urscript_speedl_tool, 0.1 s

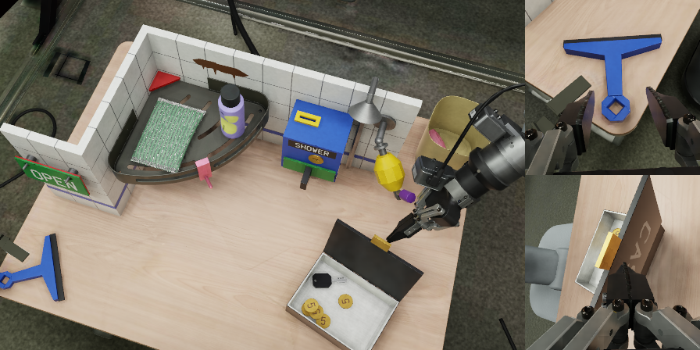R 204 830 283, -63 71 -32, 12 50 86, 0. L -469 944 251, 68 71 20, 28 0 -96, 43. Camera 994, 0 90 43, 100 0 0

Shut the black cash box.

speedl(in_tool([0.009, -0.050, 0.088, 0.00, 0.00, 0.00]), a=5) # right
rq_move(255) # right
speedl(in_tool([-0.005, -0.002, 0.000, 0.00, 0.00, 0.00]), a=5) # left
rq_move(144) # left
